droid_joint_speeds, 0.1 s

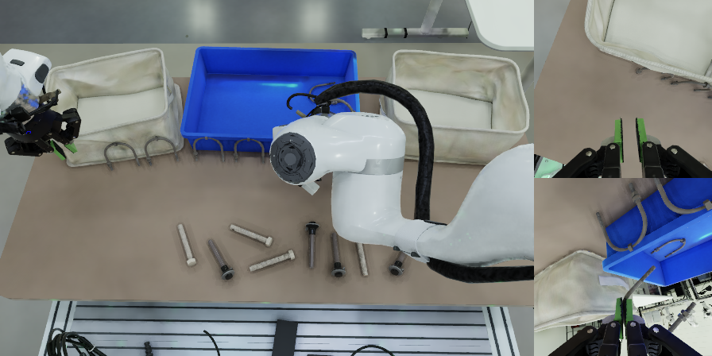R joints 11 -2 30 -129 -60 128 -56, 518 -140 154, 64 -34 -69, 60 78 17, 4. L joints -20 -31 19 -143 12 124 -38, 438 412 188, 20 1 -98, 48 -87 9, 17. Camera -1 0 853, 49 3 -87, 2 -100 -2

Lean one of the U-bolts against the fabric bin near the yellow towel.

[-0.02, -0.33, -0.07, -0.36, -0.07, 0.06, -0.64, 1.00, 0.00, 0.00, 0.00, 0.00, 0.00, 0.00, 0.00, 0.80]
